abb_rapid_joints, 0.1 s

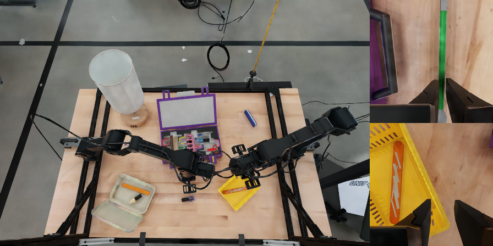R joints 22 78 46 -44 0 5, -89 -216 90, -6 22 -97, 96 29 0, 20. L joints -11 137 110 -61 -2 -18, -97 -1 36, 1 -6 -100, -99 -11 0, 5. Camera -299 4 1055, 41 1 -91, 1 -100 -1
T_ROB_R: MoveAbsJ [21.5,78.2,45.9,-44.1,0.2,4.6], vmax, fine, tool0;
T_ROB_R: g_MoveTo 20.3;
T_ROB_L: MoveAbsJ [-10.8,136.6,110.3,-60.8,-1.7,-17.7], vmax, fine, tool0;
T_ROB_L: g_MoveTo 5.4;

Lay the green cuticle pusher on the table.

T_ROB_R: MoveAbsJ [21.3,78.3,46.2,-44.2,0.4,4.3], vmax, fine, tool0;
T_ROB_R: g_MoveTo 19.9;
T_ROB_L: MoveAbsJ [-10.8,137.3,109.4,-59.3,-1.0,-17.7], vmax, fine, tool0;
T_ROB_L: g_MoveTo 0.0;
